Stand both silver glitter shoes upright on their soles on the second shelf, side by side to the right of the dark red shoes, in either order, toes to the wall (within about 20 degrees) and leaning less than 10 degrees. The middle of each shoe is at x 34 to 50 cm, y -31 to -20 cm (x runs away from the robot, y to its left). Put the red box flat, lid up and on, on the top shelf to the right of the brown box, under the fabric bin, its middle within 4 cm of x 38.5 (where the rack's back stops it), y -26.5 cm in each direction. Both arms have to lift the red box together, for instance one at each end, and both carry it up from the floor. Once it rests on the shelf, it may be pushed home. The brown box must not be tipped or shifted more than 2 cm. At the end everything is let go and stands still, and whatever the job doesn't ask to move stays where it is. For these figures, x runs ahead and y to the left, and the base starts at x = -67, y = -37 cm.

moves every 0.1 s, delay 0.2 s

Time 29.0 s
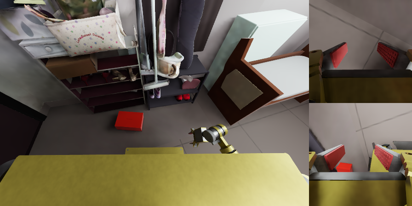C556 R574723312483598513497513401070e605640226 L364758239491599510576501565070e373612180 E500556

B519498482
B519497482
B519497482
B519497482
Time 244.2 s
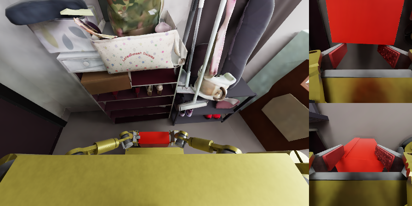C556 R539776328485597517499517402072e589637272 L459775328514597519503519402072e408638270 E500556

R498494500 L502494500
R498491500 L502491500
R497489500 L502489500
R498488500 L502488500
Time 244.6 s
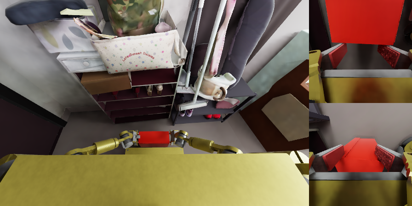C556 R539773329485597517498517402072e591638270 L459772329513597519503519402072e406639268 E500556

R498486500 L502487500
R498489500 L502489500
R498495500 L502495500
R497499500 L502499500
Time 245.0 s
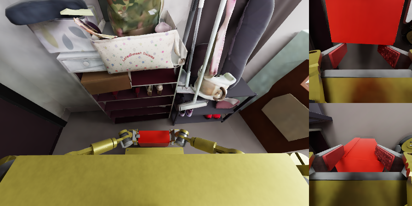C556 R539769329485597517498517402072e594639268 L459768329513597519503519402072e403640266 E500556

R497499501 L502499500
R498499501 L502499500
R498499500 L502499500
R498499500 L502500500
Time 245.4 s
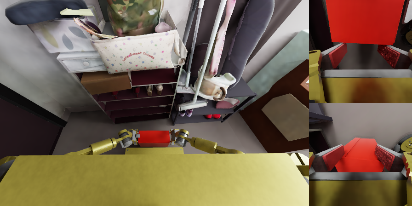C556 R539769328485597517498517401072e595639268 L459768329514597519503519402072e402640266 E500556

R498500500 L503500500
R497500500 L503499501
R497499500 L502499501
R498499500
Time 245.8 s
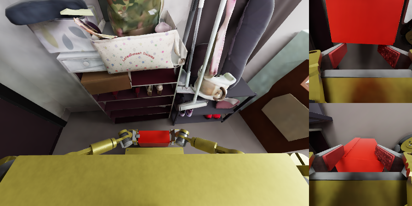C556 R539769328485597517498517402072e595639268 L459768328513597519503519402072e402640266 E500556

R498499501 L502500500
R498499501 L502499500
R498500500 L502499500
R497500500 L502500500
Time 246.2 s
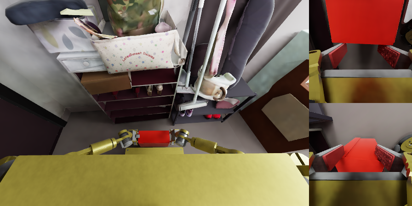C556 R539769328485597517498517402072e595639268 L459768328514597519503519402072e402640266 E500556

R497499500 L502500500
R498499500 L502499500
R498499500 L503499500
R498499501 L503499500
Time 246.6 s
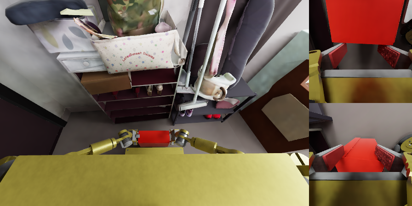C556 R539769329485597517498517402072e595639268 L459768329513597519503519402072e402640266 E500556

R498500501 L502499501
R498499500 L502500500
R497499500 L502500500
R498500500 L502499500
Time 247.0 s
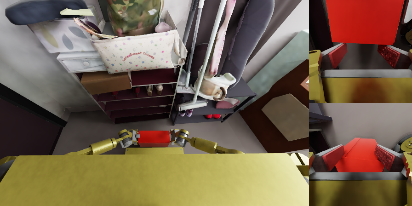C556 R539769329485597517498517402072e595639268 L459768328514597519503519402072e402640266 E500556

R498499500 L502499500
R498499500 L502500501
R497499501 L502500500
R497499501 L502499500
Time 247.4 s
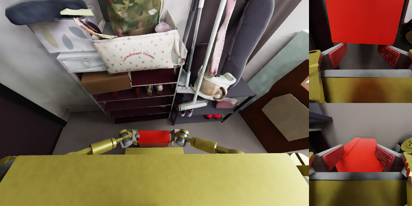C556 R539769329485597517498517402072e595639268 L459768328514597519503519402072e402640266 E500556

R498500500 L502499500
R498500500 L502499500
R498499500 L502500500
R498499501 L503500501
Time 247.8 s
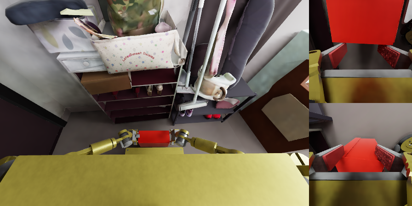C556 R539769328485597517498517402072e595639268 L459768329514597519503519402072e402640266 E500556

R497499501 L503499500
R498499500 L502499500
R498499500
R497499500 L502499500
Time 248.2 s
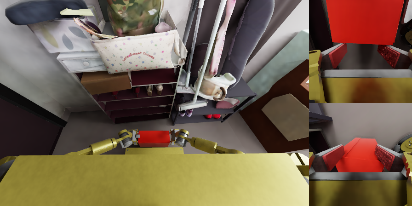C556 R539769329485597517498517402072e595639268 L459768328513597519503519402072e402640266 E500556

R497500500 L502500500
R498500500 L503500500
R498499501 L502499501
R498499500 L502499501
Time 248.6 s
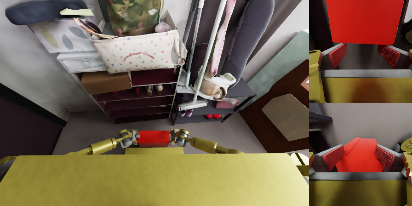C556 R539769328485597517498517402072e595639268 L459768328513597519503519402072e402640266 E500556

R498499500 L503499500
R497499500 L503499500
R498500500 L502500500
R498494500 L502494500
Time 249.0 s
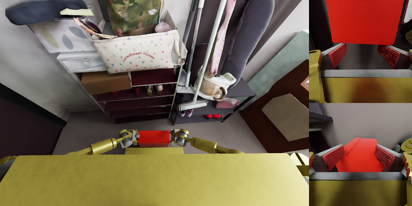C556 R539769329485597517498517402072e596640267 L459768328514597519503519402072e402640265 E500556

R498487500501501500500 L502487500501499499500
R498486500502501500500 L502486500502499499500
R497486500502501501500 L502487499502499499500
R497486500502500501500 L502486499502499499500
R498486499 L502486499
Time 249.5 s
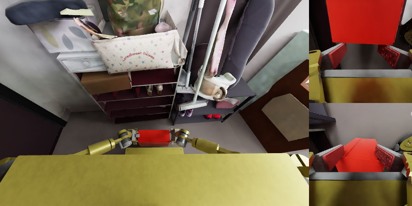C556 R539762329486597520498520402072e598641264 L459762329514597522503522402072e399641262 E500556

R498490499501501501500e500503487 L503490500501499500500e501503489
R497490500502501501500e499504485 L503490500502499499500e502503487
R497487498 L503487499
R497486499502501501500 L502486499502499499500
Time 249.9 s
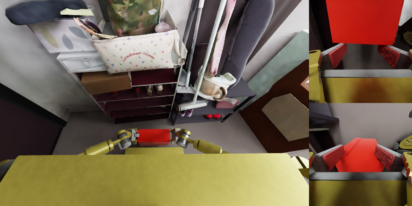C556 R539758329486596522499522403072e600642260 L459757329513596524503524403072e397642258 E500556

R497486499 L502486499
R498486498501501501500 L502487498501499499500
R497486500502501501500 L503486500502499499500
R497490499e498502489 L503490500e503502489
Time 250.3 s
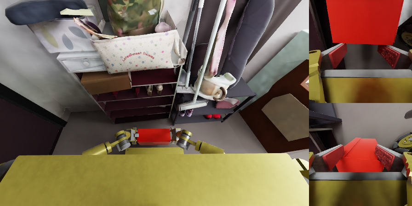C556 R538752329486596525498525403072e602643256 L459751329514595527503527404072e395643254 E500556

R497490499501501501500e497502489 L502490499501498499500e504502489
R497487499502501501500 L503487499502498499500
R497486499 L503486499
R497486499501501501500 L503486499501499499500
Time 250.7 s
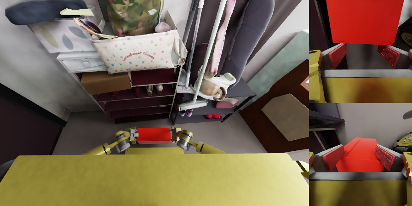C556 R538746329486595527498528404072e603643252 L459746328513595530503529404072e395644250 E500556

R497486500502501501500 L503486500502499499500
R497486499502501501500 L503486499
R497490499e496501489 L503490499501499499500
R497490499501501501500e495501489 L503490500e504501489
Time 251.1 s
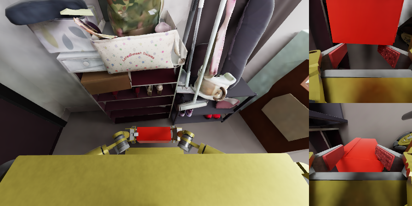C556 R538741329486594530499530405072e604644249 L459740328513594532503532405072e394644247 E500556

R497487498502501501500 L502487499502499499500e505501487
R497486499 L503486499
R497486499501500501500 L503486498501499499500
R497485500502501501500 L503486499502499499500
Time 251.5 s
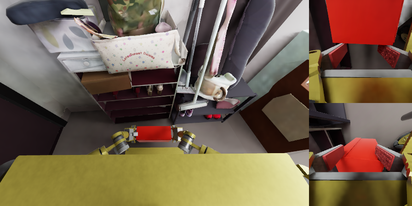C556 R539736328486594532499532405072e603644246 L459736328513593534503534406072e394644244 E500556

R497486499502501501500e496501488 L503486499502499499500
R496491498e495501489 L503490499
R496490498502501501500 L503490499502499499500e505501490
R497486499503501501500 L503487500503499499500e505501486
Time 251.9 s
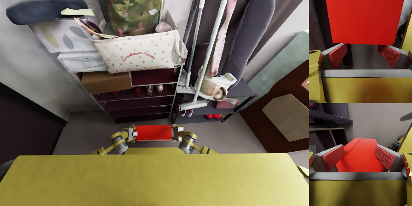C556 R538731328486593534499534406072e603644243 L458730328513592536503536407072e394644242 E500556

R497486498502500501500 L504487498502499499500
R497486499502500501500 L503486498502499499500
R496486499503501502500e495500486 L504486499503499498500
R496486498503501502500e493500484 L504486499503500498500
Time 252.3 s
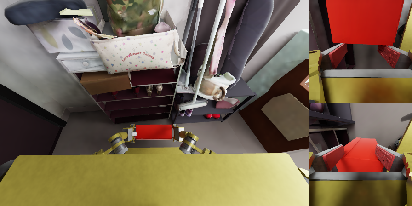C556 R539725328486591538499538408072e603644239 L459725328512591540503540408072e395644238 E500556

R496491497 L503491498e506500489
R496491498502501501500 L503491498502499499500e509500486 B500501506
R497487498504500501500 L504487498504499499500 B500501507
R497486498504500501500 L504486497504499499500 B500501508
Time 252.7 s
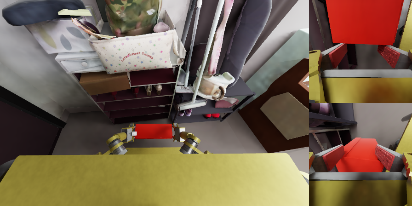C556 R538720328486590542499542409072e602644235 L459720328513589544502544410072e395644234 E500556

R496486497504501501500e494499484 L503487497504499499500 B500501509
R496486497504501501500e493499482 L504487498504500499500 B500501510
R496487496503500502500 L504487498503500499500e506498484 B500501511
R496486497504500502500 L504486498504499498500e508497480 B500501511
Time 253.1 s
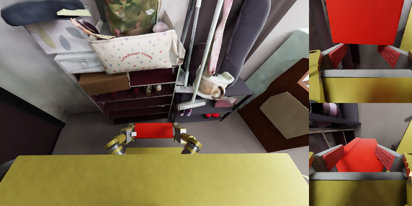C556 R539714327486587548499548413072e602644229 L459714327512586550502550413072e396644228 E500556

R496486497505501501500e496497482 L504486496506499498500 B500501512
R496487497506500501500e494497479 L504487496506500499500 B500501512
R495487496506500502500 L504487496505500499500 B500501512
R496488496504500501500 L504488497504500499500e506496482 B500501512
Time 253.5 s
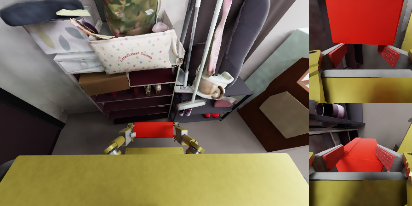C556 R538708327486582555499555417072e602643223 L459708327513581557502557418072e396642221 E500556

R496488496505500501500 L505488497506500499500e507495479 B500501510
R495486496507500501500e497494477 L505487496507499499500 B500501510
R495487495507500501500e495493475 L505488495507500499500 B500501509
R495490495506501501500 L505489496506500499500 B500501507
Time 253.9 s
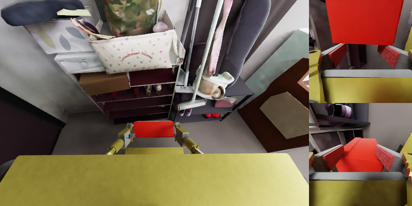C556 R538702327485576564500564424072e603641215 L458702326512574566503566425072e396640212 E500556

R495489496507501502500 L505489496507500499500e505492479
R496487496508500502500 L505487496508500498500e504490476
R495488494508500501500 L506489494508500499500
R495487495509500501500e497490476 L506488496509500499500
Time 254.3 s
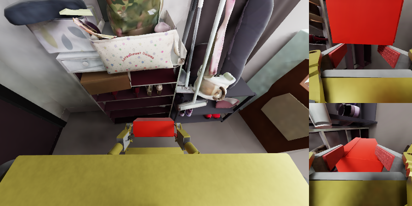C556 R538697326485568572499572431072e603638207 L458696325513567573502574432072e395638205 E500556

R495487496510500501500e496489476 L506488495509500499500
R496490496508500501500 L507490496508500499500 B500501493
R495490496508499501500 L507490496508500499500 B500501490
R495487497509500501500 L507487497510500499500e500495491 B500501487
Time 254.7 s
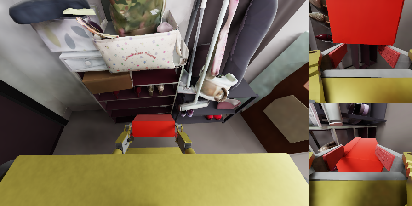C556 R538691325484557581499582442072e605635200 L458691324513556582503583444072e393635198 E500556

R496489497508500501500e504496493 L508489497509500499500e500496494 B500501484
R495488497508499502500 L507489498508500500500 B500501480
R496487498509500502500 L508487498509501500500 B500501477
R496487498509500502500 L509487498509501499500 B500501474
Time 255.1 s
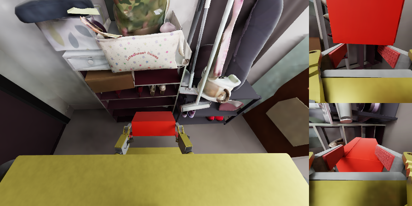C556 R538685324484544588499590456072e609633199 L458685323512542590503590457072e390633196 E500556

R495486499508499502500 L508487499508501499500 B500501472
R495486500508499502500 L508486499508501499500 B500501469
R495486500508499502500 L508486499508500499500 B500501466
R495490499505499501500 L508491499506500499500 B500501463
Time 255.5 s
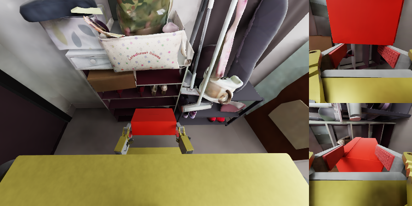C556 R538680324484533593499594466072e613634200 L459680323512531594503595468072e387634198 E500556

R495490500505500502500e499500500 L508491500505501499500 B500501460
R495487501507500502500 L509487500506501500500e505501500 B500501456
R496486501507499502500 L509486500507500499500e508501500 B500501453
R495486501506499502500 L508487500507500499500 B500501449
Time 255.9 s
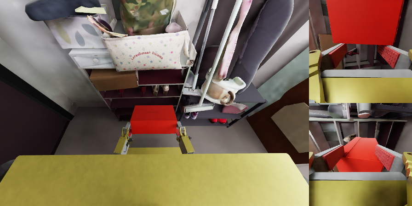C556 R539674325484523596499597476072e616634202 L459674324512521597502598478072e385635201 E500556

R495486501506499502500 L509487501506501499500 B500501446
R495486501505499502500 L509487501505500500500 B500501442
R495486501505499502500e499501501 L509487501505500500500 B500501439
R495486501506499502500 L509486501505501499500 B500501436
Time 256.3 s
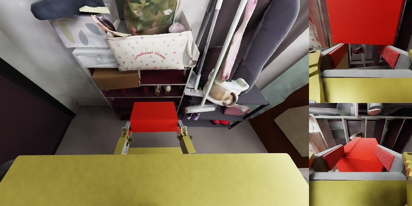C556 R539668326482514597499599485072e618635205 L459669324511512599503599487072e385635202 E500556

R495487501505499502500 L509488500505501499500 B500501432
R495487502504499501500 L509488501505500499500e509501500 B500501429
R495487502504499502500 L509487502505500500500e510501499 B500501427
R495486502505499502500 L509487501504500500500 B500501425
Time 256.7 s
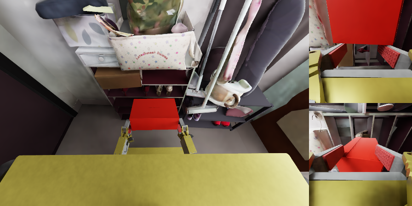C556 R539658318482506598499600493072e618631197 L459658316511504599502600496072e385632194 E500556

R495486502505499502500 L510487501504500499500 B500501423
R495486503504499502500 L510487502505500499500 B500501421
R495491501502499501500 L509493501503501499500 B500501419
R495492502502498502500 L510493501502501500500 B500501417
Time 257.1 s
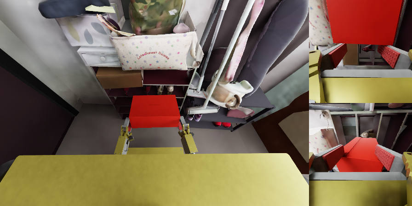C556 R539653319482499598499600501072e619632199 L460653317510497599502600503072e386632195 E500556

R496489504503498502500 L510489502503500500500 B500501415
R497487504503499502500e498500499 L511488503503500500500e513501499 B500501413
R497487504503499502500e498500498 L512488503503500500500e514501498 B500501411
R498487504503498502500 L513488503503500499500 B500501409
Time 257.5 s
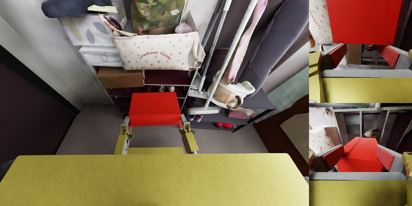C556 R540647322480494598499600506072e621632201 L460647319510492599502600508072e387633195 E500556

R498489503503498502500 L513490502503500499500 B500501406
R499490504 L514491503 B500501403
R500489506501498502500 L515490504502500500500 B500501400
R501488506502498502500 L516489504 B500501398
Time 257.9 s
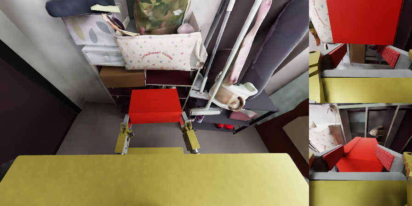C556 R540643323479491597498600509072e622632202 L461644320509489599502599511072e389633196 E500556

R501489505 L517489504502500500500 B500501395
R501489505501498502500 L517489504 B500501393
R502489506502498502500 L517489504501500500500 B500501390
R500493504 L515493502 B500501388
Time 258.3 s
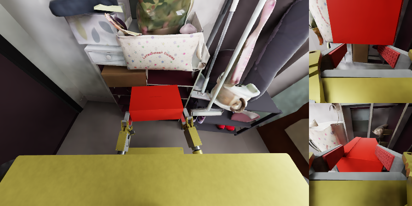C556 R542638327478488597498599512072e624632204 L463638322508486599501599514072e392634196 E500556

R500493504 L516494503501500499500 B500501386
R501490506500498502500 L517491505501499499500 B500501384
R501489507501497502500 L517489505501499500500 B500501382
R502490507501498502500 L517490505 B500501380
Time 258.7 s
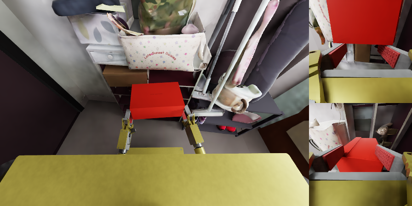C556 R543635329477486596498599514072e626632205 L464635323506485599502599515072e394634197 E500556

R502490507 L518491506501500500500 B500501378
R501490507501498502500 L518490506 B500501374
R501492505501498502500 L517492504501500500500 B500501371
R500496505 L515497505 B500501368
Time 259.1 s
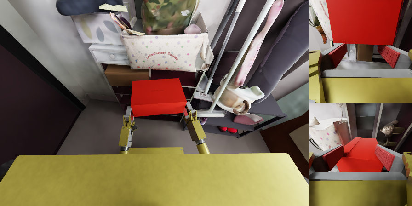C556 R545630333475484595497599516072e629632208 L465630325504483598501599517072e398635197 E500556

R498498507 L514499507 B500501364
R498499507499498502500e505501511 L514499507 B500501361
R498499506e506500512 L514499506501500500500 B500501358
R497499505 L514499506 B500501355
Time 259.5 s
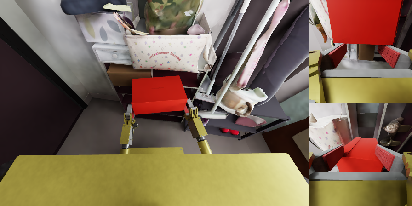C556 R546629336475484596497599516072e630632210 L466629328504483598501598517072e400635199 E500556

R497500504 L513500505 B500501353
R498500504 L513500505 B500501351
R498500504 L514500505 B500501349
R498499503500498502500 L513500504 B500501348
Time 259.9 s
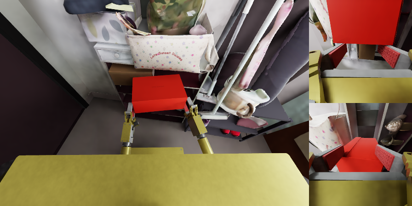C556 R546629339474484595497599516072e631632213 L467629330504482598501598518072e401636201 E500556

R497500502 L513500503 B500501346
R497500502 L513500503500500500500 B500501345
R497500502 L513500503 B500501344
R497500502 L514500502 B500501342
